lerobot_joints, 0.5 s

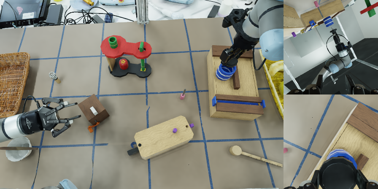R joints 79 -78 98 -114 -88 -37, 590 -338 202, 5 2 -100, 44 -90 0, 61. L joints -47 -98 -127 -142 31 33, 384 238 250, 22 -97 5, 86 22 46, 40. Camera 174 -3 817, 41 3 -91, -3 -100 -4
{"right_j1.pos": 79.4, "right_j2.pos": -77.8, "right_j3.pos": 97.8, "right_j4.pos": -113.9, "right_j5.pos": -88.2, "right_j6.pos": -36.7, "right_grip.pos": 69, "left_j1.pos": -46.7, "left_j2.pos": -97.8, "left_j3.pos": -127.0, "left_j4.pos": -141.9, "left_j5.pos": 31.3, "left_j6.pos": 33.0, "left_grip.pos": 45}

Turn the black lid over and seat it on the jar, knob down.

{"right_j1.pos": 78.4, "right_j2.pos": -77.2, "right_j3.pos": 97.5, "right_j4.pos": -113.3, "right_j5.pos": -88.9, "right_j6.pos": -36.7, "right_grip.pos": 23, "left_j1.pos": -46.7, "left_j2.pos": -97.8, "left_j3.pos": -127.0, "left_j4.pos": -141.9, "left_j5.pos": 31.3, "left_j6.pos": 33.0, "left_grip.pos": 45}
